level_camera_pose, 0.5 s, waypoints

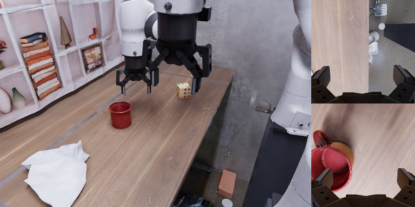R -74 386 762, 0 100 -1, 99 0 11, 85. L 41 208 443, 0 100 2, 90 1 -43, 85. Camera 516, 0 49 87, 100 0 0
R481596440500600499599500511085 L510552361500600502590501457085

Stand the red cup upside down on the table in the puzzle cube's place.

R474600438500600500599500517085
